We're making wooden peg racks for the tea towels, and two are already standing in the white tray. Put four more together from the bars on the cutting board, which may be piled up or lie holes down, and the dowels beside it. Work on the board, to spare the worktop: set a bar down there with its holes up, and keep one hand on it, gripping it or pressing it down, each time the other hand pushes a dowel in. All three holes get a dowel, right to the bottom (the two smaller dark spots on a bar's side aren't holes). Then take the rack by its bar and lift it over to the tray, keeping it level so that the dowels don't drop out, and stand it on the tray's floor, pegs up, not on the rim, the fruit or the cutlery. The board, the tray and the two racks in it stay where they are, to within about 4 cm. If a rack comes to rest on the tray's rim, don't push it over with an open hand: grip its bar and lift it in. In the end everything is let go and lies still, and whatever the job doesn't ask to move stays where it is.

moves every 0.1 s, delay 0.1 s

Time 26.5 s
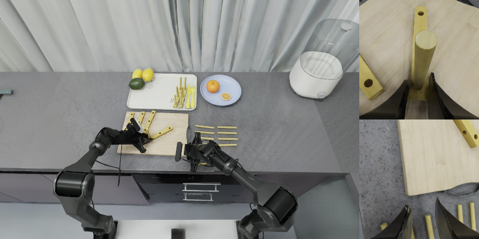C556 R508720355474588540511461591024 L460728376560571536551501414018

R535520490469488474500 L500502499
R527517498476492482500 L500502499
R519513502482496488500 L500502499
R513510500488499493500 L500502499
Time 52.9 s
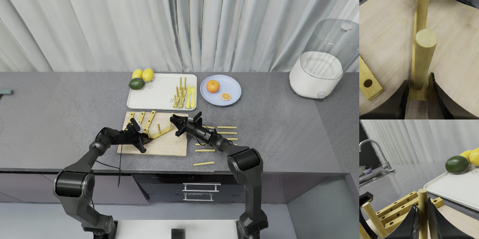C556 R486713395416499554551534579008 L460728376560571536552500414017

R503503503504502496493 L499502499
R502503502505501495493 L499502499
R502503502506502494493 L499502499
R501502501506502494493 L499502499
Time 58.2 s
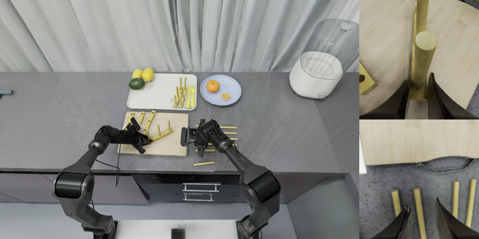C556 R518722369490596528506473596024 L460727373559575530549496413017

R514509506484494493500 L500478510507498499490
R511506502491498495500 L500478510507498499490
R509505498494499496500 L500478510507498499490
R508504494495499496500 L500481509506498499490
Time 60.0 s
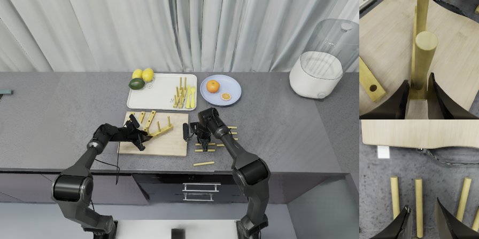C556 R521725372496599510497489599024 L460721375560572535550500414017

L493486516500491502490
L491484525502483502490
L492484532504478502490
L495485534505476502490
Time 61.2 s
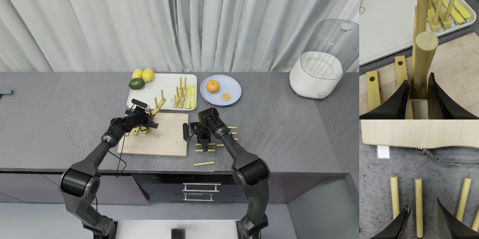C556 R521725372496599511497489599024 L463712397531570564588504453017

L514477539511489500490
L517476545511492500490
L519476548510494501490
L519475552510497502490
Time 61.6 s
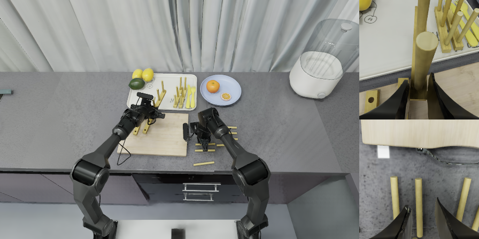C556 R521725372496599511497489599024 L468711408522569569594503466017

L518473555511499502490
L515471555513500502490
L512469553514500502490
L509472546515501502490
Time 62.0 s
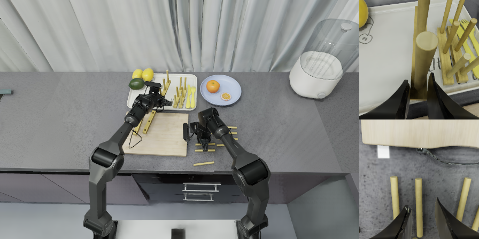C556 R521725372496599511497489599024 L475711425520569570595503470017

L507473539515501501490
L504478528514501501490
L501480520512500501490
L498475513512500502490
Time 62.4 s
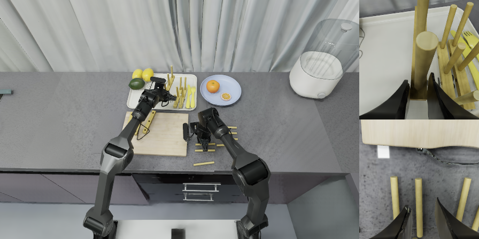C556 R521725372496599511497489599024 L479716435521568571595503469017

L497468510512500501490
L497470507510500501490
L498476505508500500490
L498482504506500500490
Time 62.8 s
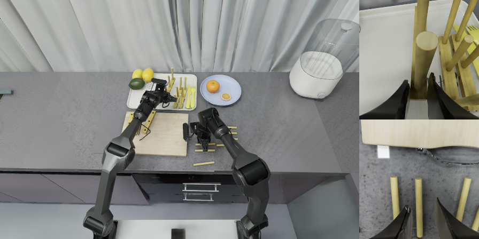C556 R521725372496599511497489599024 L479720435521570569595502469017

L499486503504500500490
L497482504506500501490
L496474506509500501490
L496466509512500501490
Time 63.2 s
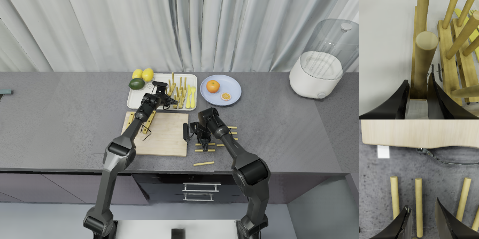C556 R521725372496599511497489599024 L480725433521574564595499470017

L496465509512500501490
L496464509512500501490
L496464509512500501490
L497467509511500501490
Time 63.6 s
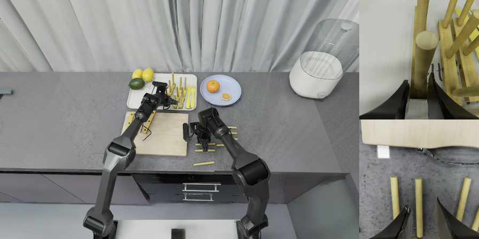C556 R521725372496599511497489599024 L480724433521574564595499470017

L497473507509500501490
L498483505506500500490
L500492503503500500490
L500498501
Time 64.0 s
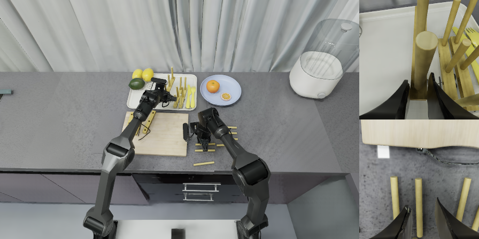C556 R521725372496599511497489599024 L479717435521568570595502470017

hold
hold
hold
L502505500500501499490
L503509501499501498490
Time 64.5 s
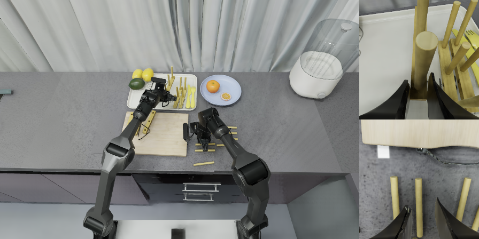C556 R521725372496599511497489599024 L479717436521567571595503470017

L503519499497501498490
L502529497495500498490
L501537496494500499490
L500538496494500499490
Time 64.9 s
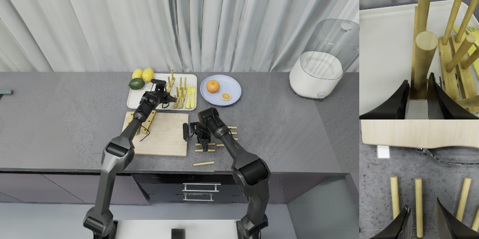C556 R521725372496599511497489599024 L479721435522568570595501470017

L500533496495500499490
L499529496495500499490
L500522498496500500490
L500516500496500500490
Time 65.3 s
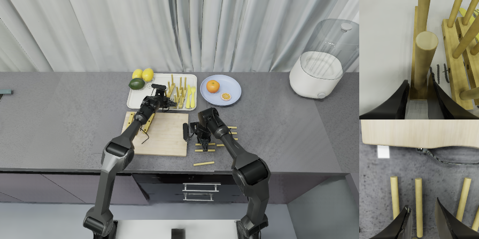C556 R521725372496599511497489599024 L478729434521571567595500470017

L501511500497500500490
L501506500
L501505499
L501506498
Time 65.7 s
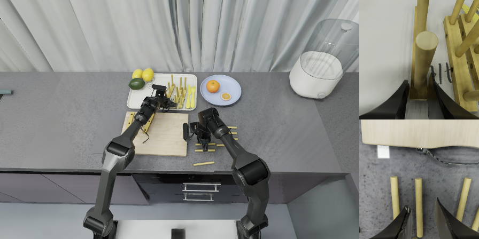C556 R521725372496599511497489599024 L478730435521571567595500470017

L501508498497500499514
L501508497497500500510
L501508497497500500507
L500508497
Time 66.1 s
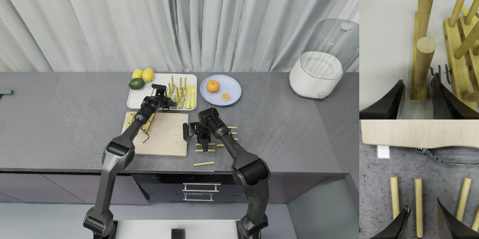C556 R521725372496599511497489599024 L479730435522571567595500470027

L500508498
L500507498
L500504498
L499501497498501501500
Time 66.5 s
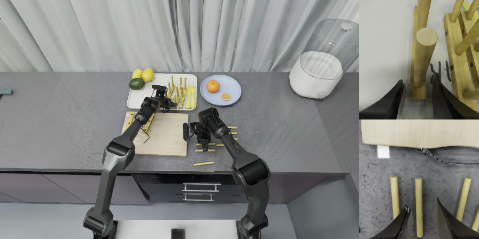C556 R521725372496599511497489599024 L479731434522572566595499470027

L499493496
L498486496
L498474494501500500500
L497464492503500499500
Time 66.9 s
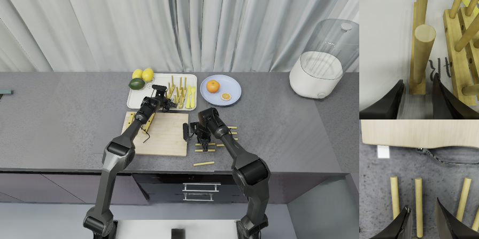C556 R521725372496599511497489599024 L478731433521574564595499469027

L496454484505500498500
L494452477506500498500
L489463466505501498500
L485472461505501498500
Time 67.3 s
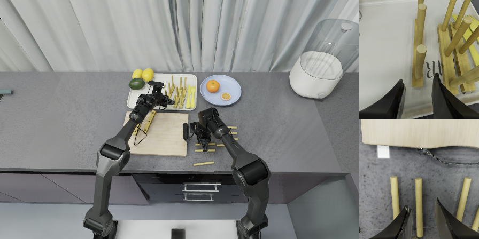C556 R521725372496599511497489599024 L476717428522571567595499469027

L480484457505502498513
L477492455505501498513
L473502453506501498506
L471508452506500499500
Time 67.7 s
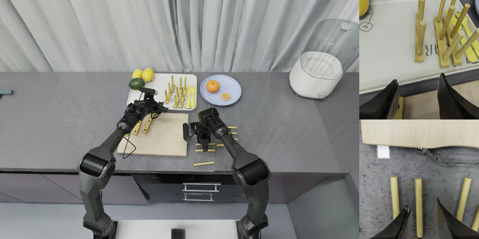C556 R521725372496599511497489599024 L469710412525568569595498468040

L469519449505499500500
L468527447503498500500
L474531455500498501500
L480532464497499501500
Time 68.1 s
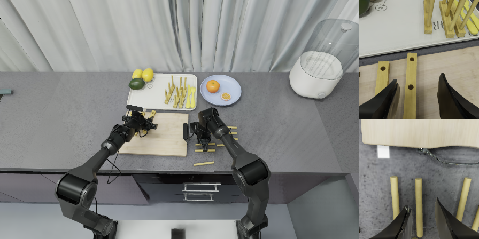C556 R521725372496599511497489599024 L458713393525564573595499469040

L489525481497499501500
L495518493
L499514500
L500513502
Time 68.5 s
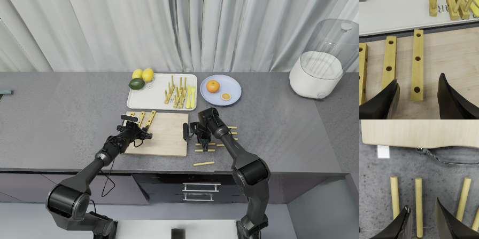C556 R521725372496599511497489599024 L453717385524565572595499469040

L500515502
L500515502
L500514502
L500511501
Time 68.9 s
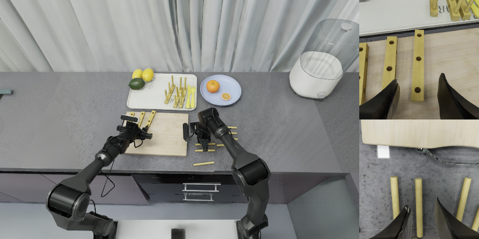C556 R521725372496599511497489599024 L453718386523565573595499470040

L500507501
L500503501
hold
hold
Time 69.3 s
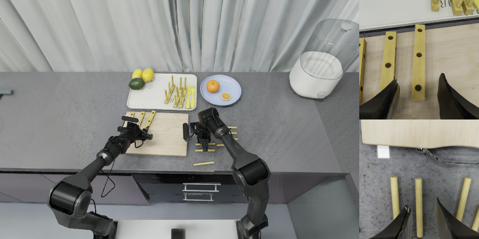C556 R521725372496599511497489599024 L453720386523566572595499470040

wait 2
R500506500499500499500 L501505501499500500494
R500512501498500499500 L501511502497500501494
R500521501495500498500 L501519503495500502500
R501529500493501497500 L502524503494500502500
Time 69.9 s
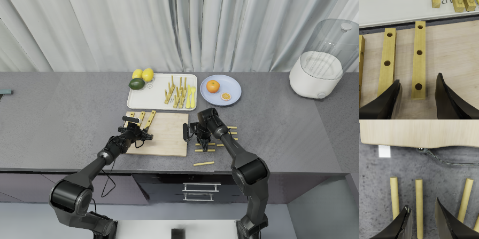C556 R521728372497600508497492600024 L453724386522568570595500470034

R501527498493500497500 L502520503495500501500
R501522498495500497500 L502513503496500501500
R500513498497500498500 L502505503
R500508499 L502504501
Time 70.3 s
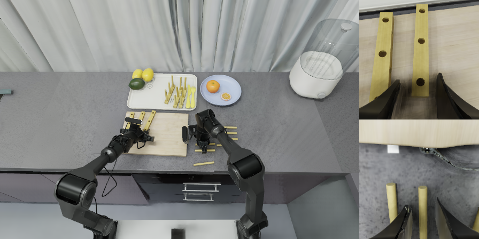C556 R522735372500600502497498600024 L453729387521571567595500470034

R500504499 L501504499
R500504499 L501504498
R500503498499500500477 L501503498498500500466
R500502499500500500477 L501502498498500500466
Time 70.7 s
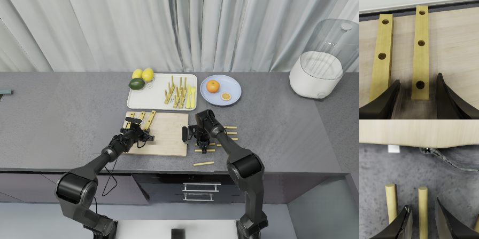C556 R522735372500600501497499600017 L454729388521571567595500470027

R500502499500500500491 L501502497498500500481
R500501499500500500493 L501501497499500500483
R500499499501500500493 L501501497498500500483
R500497499501500501493 L501501497498500500483
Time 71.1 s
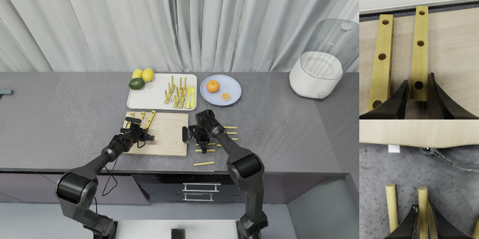C556 R522735372500600501497499600008 L454729388521571567595500470018

R498485503506502503493 L501501497
R498473506511504504493 L501501497
R489460514521512510493 L500496497500501500490
R481453521530519514493 L500492496501501500490
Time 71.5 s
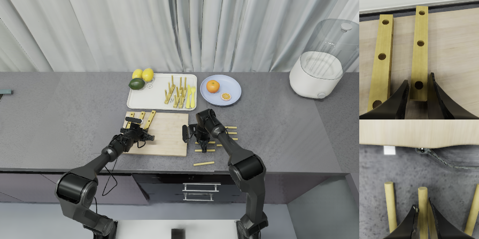C556 R521729374497599511502489599008 L454729388521571567595500470018

R469450519534522521493 L500485495503501499490
R460449515535522527493 L499478494505501499490
R454449511533520534493 L500479491504504501490
R451447510531518539493 L501483488501507503490
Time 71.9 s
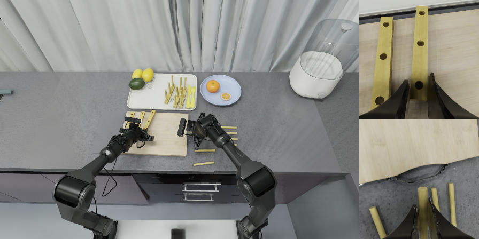C556 R513717377486590542527462589008 L454726386522570567595500469018

R449446509527514545493 L505490486498511505490
R447445508524510549493 L508493486495515506490
R446446507519506552493 L511492488495517505490
R444447504515501554493 L512491488496519503490
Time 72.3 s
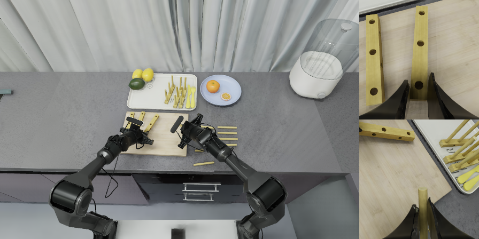C556 R499706379464565567559461570008 L456724381526575560589504455018

R444449501509496555493 L513492488496519500490
R445450499506492555493 L514493487496520498490
R446457497499487555493 L516493487496521496490
R446462494496481553493 L517494486496522494490
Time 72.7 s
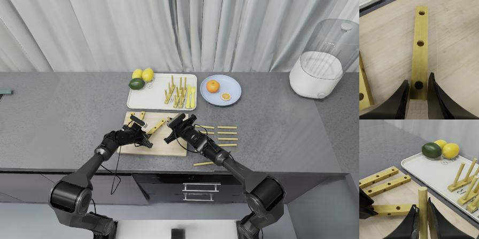C556 R484698381440534572575491566008 L459723377537579550577504436017

R455471497495481545493 L518495485497522491490
R463477499495483539493 L519494485498522489490
R473485499499488527493 L519493486499521487490
R479490498502493519493 L519492487500520485490
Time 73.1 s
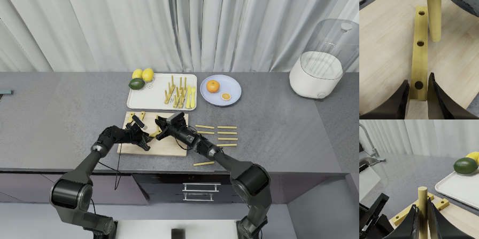C556 R471699383422514561563526574008 L462722373551577538560500420017

R484491495504495514493 L514497491500515486490
R486490492504496512493 L510503494499510488490
R489484490504496511493 L509509493497506490490
R491479490505497511493 L511515490494504492490
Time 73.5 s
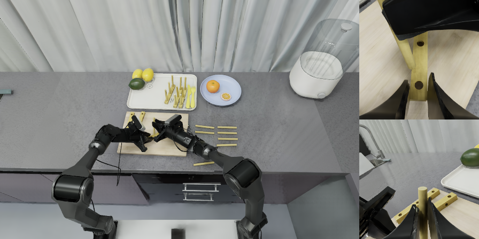C556 R467707384420513559560531574008 L462723374561572533549499413017

R493474492505497511493 L509514490494502494490
R495471493505497511493 L507511492495501495490
R496470493505497511493 L503507497498499497490
R496470493505497512493 L499506501499498500490
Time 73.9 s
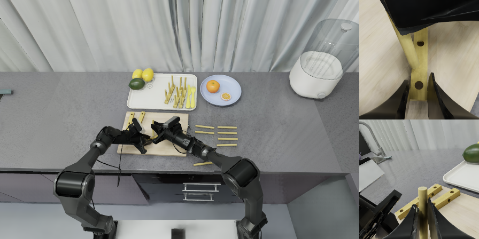C556 R466709383420514558559531574008 L462728374560573532548499412017

R496470493505497512493 L498506502499498500490
R496470493505497511493 L498505501499498500490
R496473494505498510493 L500504498
R497477495504498508493 L502504496497500498490
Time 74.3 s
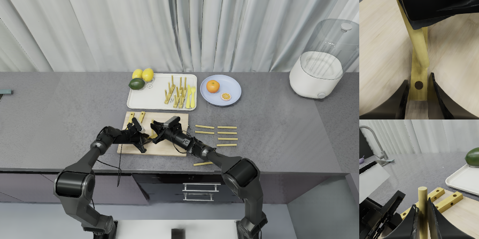C556 R465707383419510558558532575008 L460729376557574536550504413018

R498481496503499506493 L504503494496501497490
R499488497502499504493 L504503494496501496490
R499494499 L504503494496500496490
R500498500 L505503493496500496490
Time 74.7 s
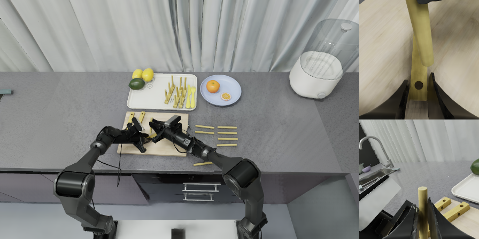C556 R465702382418504557555533577008 L460729376556574537550505413018

L505503493496501496490
L504503494496500497490
L503503495497501498490
L503502496
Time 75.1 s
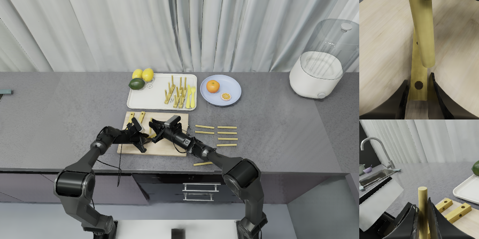C556 R464701381418503557554533577008 L460729376557574536551503414018

L502502496
L502502496
L502502496
L502501497
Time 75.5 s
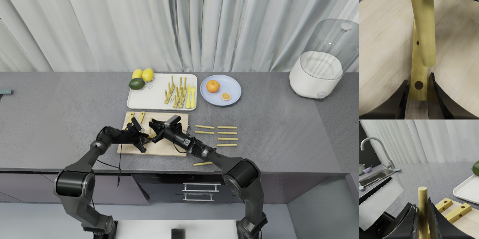C556 R464701381418503557554533577008 L460729376557574536551502414018

L502501497
L501502497
L501501498
L501501499
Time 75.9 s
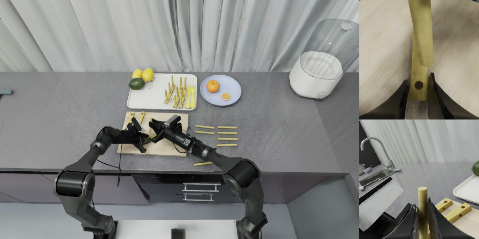C556 R464701381418503557554533577008 L460729376558574535550502414018

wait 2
R498507500
R496513500501501501493
R496521498
R496529496
R497530496
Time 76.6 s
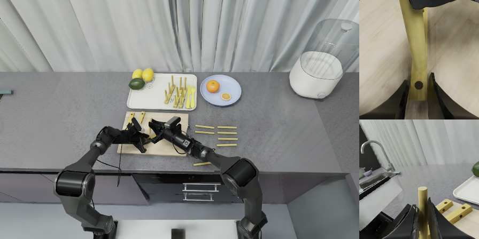C556 R464704381418500558554534577008 L460729376558574535550501414018

R498527497
R499520498
R500517498
R500515498
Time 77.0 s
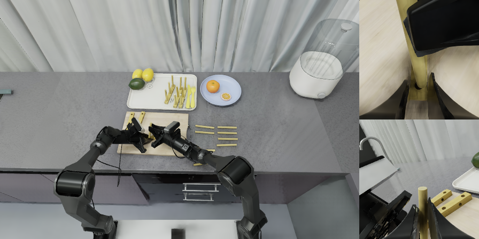C556 R463710380418501558554534577008 L460729376558574535550501414018

R500515498
R500512498
R500510498
R500508498
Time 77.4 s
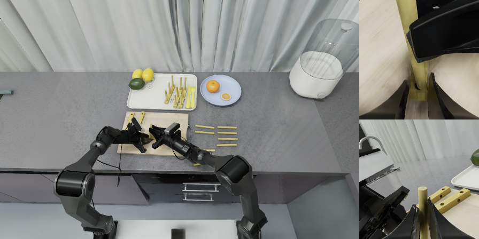C556 R463712380418501558554534577008 L460729376558574535550501414018

R500508498
R499508498
R500509498
R500507498
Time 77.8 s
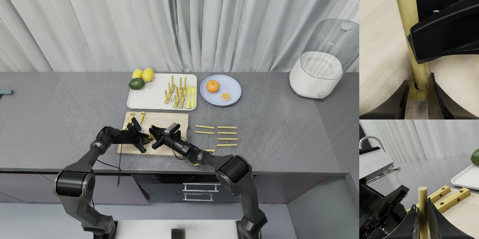C556 R463713380418501558554534577008 L460729376558574535550501414018

R500504499
R500505500
R500504500
R500504500
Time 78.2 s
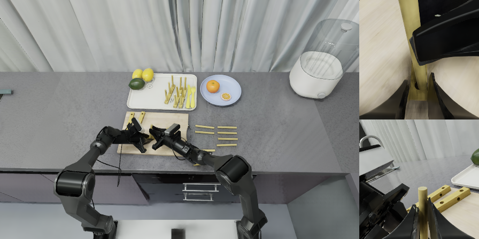C556 R463713380418500557554533577008 L460729376558574535550501414018

R501504501
R502504502
R503504504
R504504505
R505504507
R505503508
R505503508
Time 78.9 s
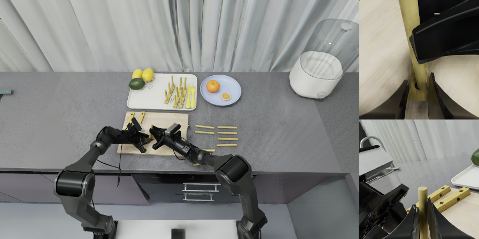C556 R464713380418500557554534577008 L460729376558574535550501414018

R504503507501500498493
R503503507502501497493
R503503506503501496493
R501503504505501495493
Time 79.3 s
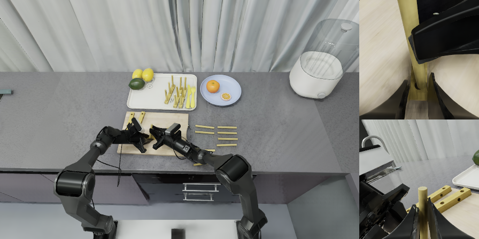C556 R463713380417500556553533578008 L460729376558574535550501414018

R501503504506501494493
R500503503506501494493
R500504502506501494493
R499504502507501494493
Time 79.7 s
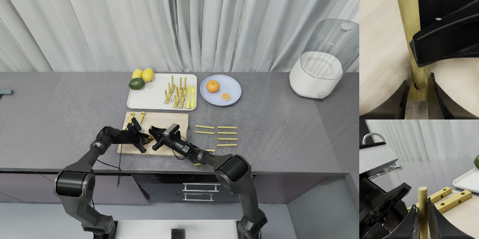C556 R463713380417499555553527580008 L460729376558574535550501414018

R498504500507501493493
R498505499507502493493
R498505499507502493493
R498505498507501493493
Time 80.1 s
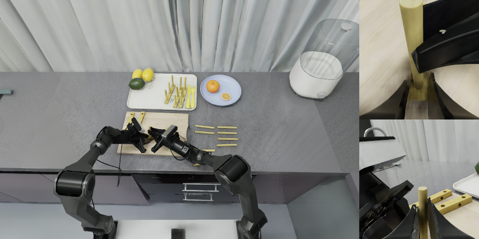C556 R462714379417499555554516582008 L460729376558574535550501414018

R498503497507501494493
R498502497507501494493
R497503496506501495493
R498504496506501495493
